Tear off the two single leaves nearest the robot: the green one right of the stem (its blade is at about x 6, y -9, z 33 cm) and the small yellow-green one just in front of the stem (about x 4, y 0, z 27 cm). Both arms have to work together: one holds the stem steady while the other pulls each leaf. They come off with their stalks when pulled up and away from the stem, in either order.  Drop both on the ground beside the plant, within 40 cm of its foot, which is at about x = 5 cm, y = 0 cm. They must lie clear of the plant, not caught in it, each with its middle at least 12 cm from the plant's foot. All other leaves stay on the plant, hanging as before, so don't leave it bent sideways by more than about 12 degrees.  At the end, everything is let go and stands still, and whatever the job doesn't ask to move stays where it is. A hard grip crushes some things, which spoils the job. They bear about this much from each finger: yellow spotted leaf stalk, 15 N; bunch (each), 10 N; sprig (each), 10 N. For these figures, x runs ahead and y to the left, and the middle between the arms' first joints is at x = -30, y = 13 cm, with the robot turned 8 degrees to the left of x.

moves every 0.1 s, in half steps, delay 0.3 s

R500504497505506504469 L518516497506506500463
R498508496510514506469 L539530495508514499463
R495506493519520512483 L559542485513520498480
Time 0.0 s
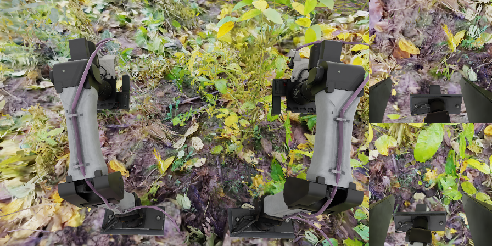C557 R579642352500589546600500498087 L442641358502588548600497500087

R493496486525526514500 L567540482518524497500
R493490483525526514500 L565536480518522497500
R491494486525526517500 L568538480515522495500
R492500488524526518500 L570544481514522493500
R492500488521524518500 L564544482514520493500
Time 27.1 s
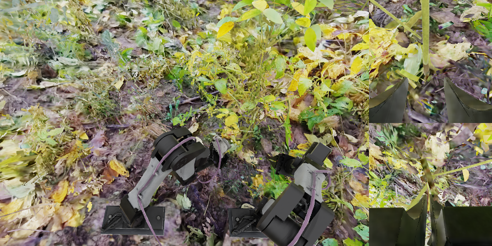C557 R585708339500586551467548419003 L547719355584519550551500414045

R518532489484500494500
R518528492486500495500
R516530490484500497500
R514528491487500497500
R514524493490498496500
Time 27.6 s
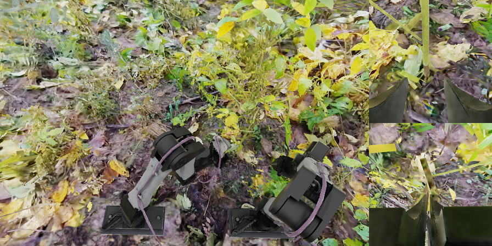C557 R589717336502593537465535413003 L547719355585519550551500414045

R511522494490498496500
R511522494490498496500
R511522494490500496500
R508518494491500498500
R505512494494498498500
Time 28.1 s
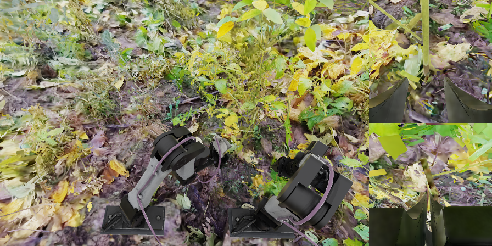C557 R591721335501595530464528411003 L547719355585519550551500414045

R504508495
R503506497
R503508497
R503508497
R501506496
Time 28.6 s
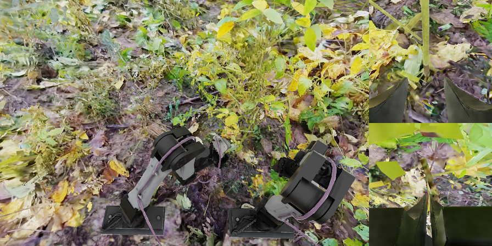C557 R592722335501596527464526410003 L547719355585519550551500414045

R500504497
hold
hold
R497502497
R497502497
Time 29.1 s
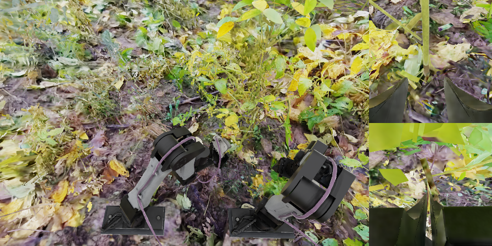C557 R593723335502596527465526410003 L547719355585519550551500414045

R497502497
R497502497
R497502497
R497502497
R497502497
R497502497500500500540
R497502497500500500540
R497502497500500500536
R495502496499500502515
R497502497500500500508
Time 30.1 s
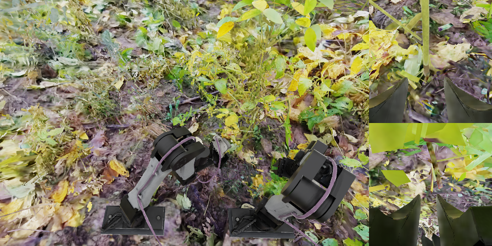C557 R593723335503596527465526410042 L547719355585519550551500414045

hold
hold
hold
R500472500
R500444497
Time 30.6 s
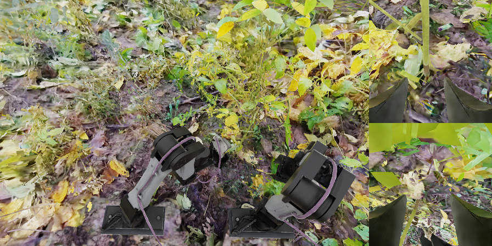C557 R592723335502596526465525410056 L547719355585519550551500414045

R504404501
R519372514508500494500
R526400522511500491500
R524442521511500491500
R512478511505502497500
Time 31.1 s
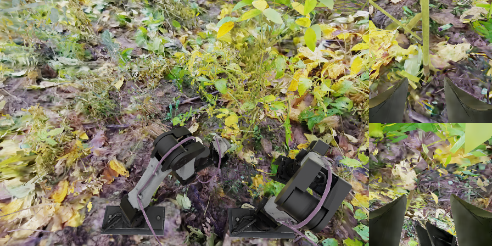C557 R589712331499597523464521409056 L547719355585519550551500414045

R509484505
R510484506
R509484508
R509484508
R508488507
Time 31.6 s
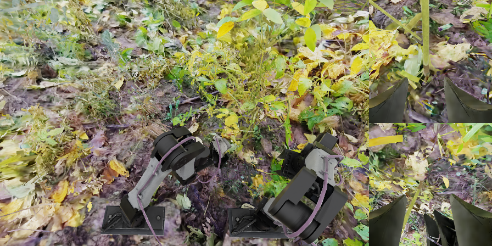C557 R591707333502597526465524409056 L547719355585519550551500414045

R505492504
R502496501
hold
hold
hold
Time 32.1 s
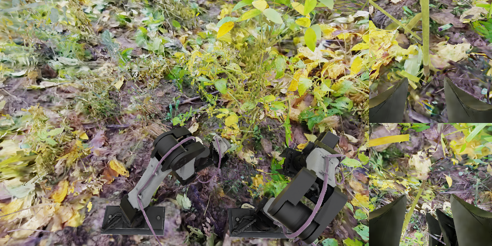C557 R592705334503596527465526410056 L547719355585519550551500414045

hold
hold
hold
hold
hold
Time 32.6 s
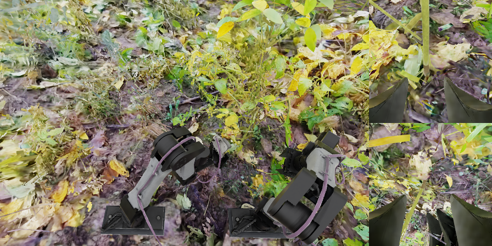C557 R592705334503596527465526410056 L547719355585519550551500414045

hold
hold
hold
hold
hold
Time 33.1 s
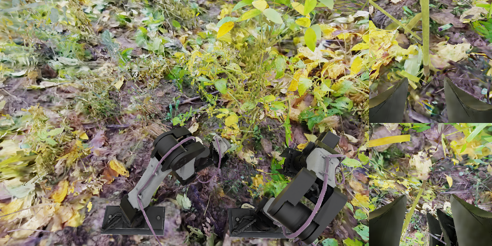C557 R592705334503596527465526410056 L547719355585519550551500414045

hold
hold
hold
hold
hold
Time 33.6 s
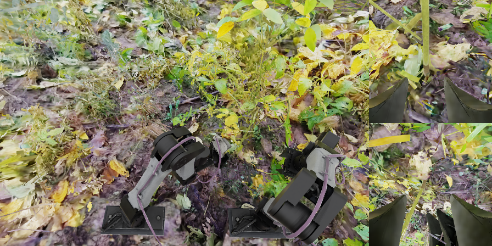C557 R592705334503596527465526410056 L547719355585519550551500414045

done
